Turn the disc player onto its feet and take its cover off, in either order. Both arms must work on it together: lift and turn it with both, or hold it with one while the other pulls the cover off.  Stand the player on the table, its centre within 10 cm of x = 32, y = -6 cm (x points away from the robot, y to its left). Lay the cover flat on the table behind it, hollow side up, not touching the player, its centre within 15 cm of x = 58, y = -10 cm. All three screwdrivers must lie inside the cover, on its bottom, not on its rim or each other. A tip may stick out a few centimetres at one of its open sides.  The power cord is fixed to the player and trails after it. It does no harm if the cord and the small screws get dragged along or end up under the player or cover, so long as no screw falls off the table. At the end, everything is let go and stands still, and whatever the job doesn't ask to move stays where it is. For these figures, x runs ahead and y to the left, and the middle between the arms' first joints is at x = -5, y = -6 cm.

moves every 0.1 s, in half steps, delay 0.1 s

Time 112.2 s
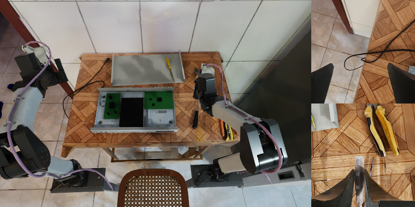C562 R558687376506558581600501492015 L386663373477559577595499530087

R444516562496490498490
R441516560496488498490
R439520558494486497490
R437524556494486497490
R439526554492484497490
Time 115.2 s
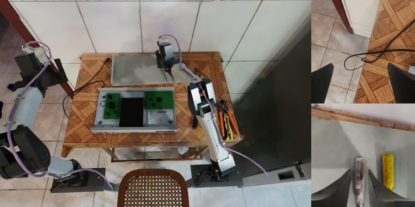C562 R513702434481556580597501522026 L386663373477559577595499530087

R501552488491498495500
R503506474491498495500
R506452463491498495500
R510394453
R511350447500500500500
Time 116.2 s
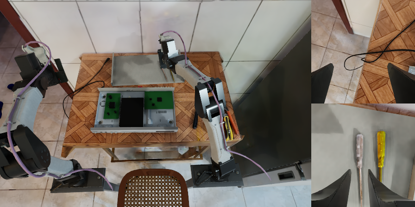C562 R518690420484564575597499522026 L386663373477559577595499530087

R532452439505516506500
R541454426502518504500
R543450426505518506504
R543448426507520505500
R545454425507520505500
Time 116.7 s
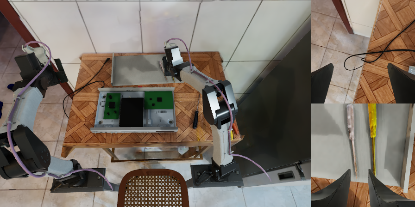C562 R525691405489567573599499515029 L386663373477559577595499530087

R545460425504520504500
R545464423504522504500
R545466425504522504500
R545466425504522504500
R545468425504520504500
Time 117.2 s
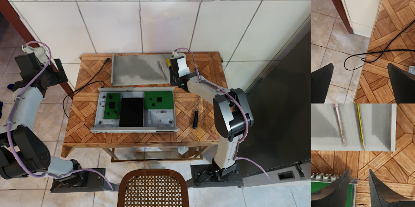C562 R534691389497570571600499506029 L386663373477559577595499530087

R547470425504520504500
R547474423504522504506
R547476423502522504506
R547480421502522502500
R549484421502522502500
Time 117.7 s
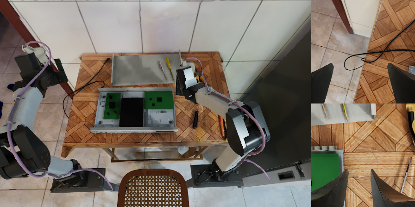C562 R542690373503572570600500496035 L386663373477559577595499530087

R550486419500522502500
R550488419500522502500
R551488421502520502500
R547490423502520502500
R544492431502518500500
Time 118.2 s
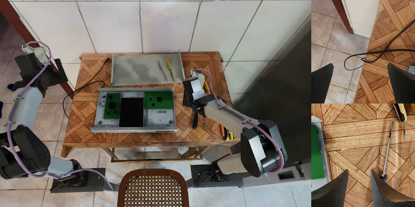C562 R551690357510574567599499486035 L386663373477559577595499530087

R535492446502516500500
R532494455502516500505
R528494461502514500505
R527494463504512500500
R520492476504510500500
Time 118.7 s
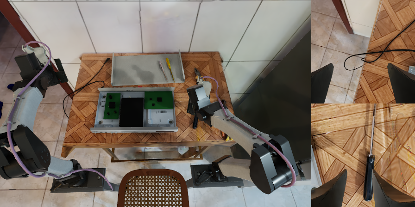C562 R555691348514575565598499480039 L386663373477559577595499530087

R518494478504510500500
R518496478502508500500
R520496474502508500500
R520494476504508500500
R520494476504508500500
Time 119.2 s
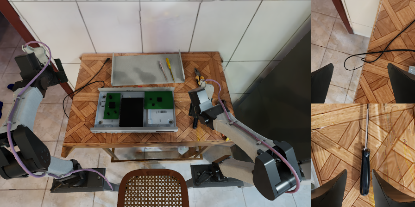C562 R557691345514575564598500478039 L386663373477559577595499530087

R520496478502510498500
R516496482502508498500
R513496489504508498500
R511494491504506500500
R511494491504506500500
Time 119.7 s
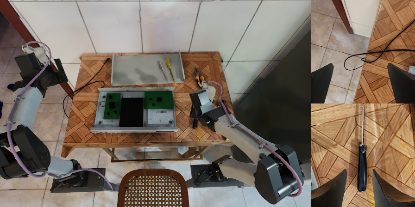C562 R558691343516576563597499477039 L386663373477559577595499530087

R511496491504506500500
R511496491504506498500
R509496493
R506496495
R504498498
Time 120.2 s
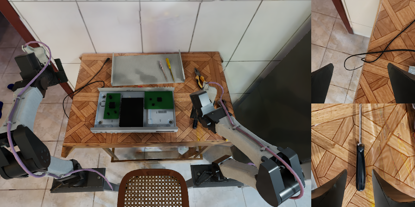C562 R559690342518575564597499475039 L386663373477559577595499530087

hold
hold
hold
hold
R497518494500498500500
R495534488
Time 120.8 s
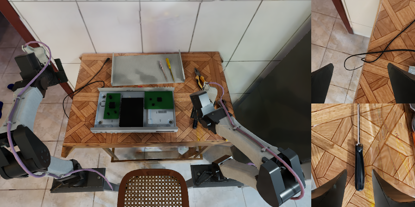C562 R559691342518574564597498474039 L386663373477559577595499530087

R493546487500496502500
R491546489
R493554495
R494564499
R498562500
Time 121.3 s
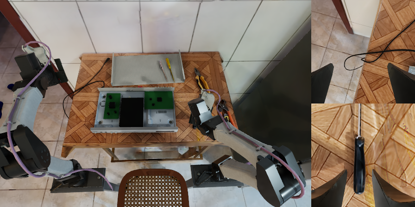C562 R558701340516573566597501476039 L386663373477559577595499530087

R502552496
R500530500
R500516502
R500512502
R500512500
